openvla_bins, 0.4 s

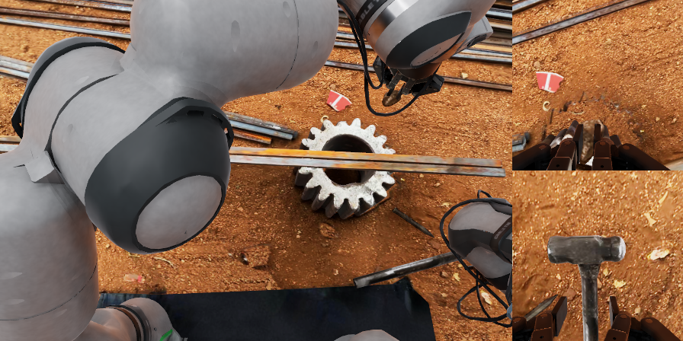R 451 182 771, 0 33 94, 23 92 -32, 50. L 292 -165 750, 7 26 96, 89 43 -18, 16. Camera 860, 0 -33 -94

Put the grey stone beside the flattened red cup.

128 128 128 128 128 128 143 128 124 208 124 126 130 1
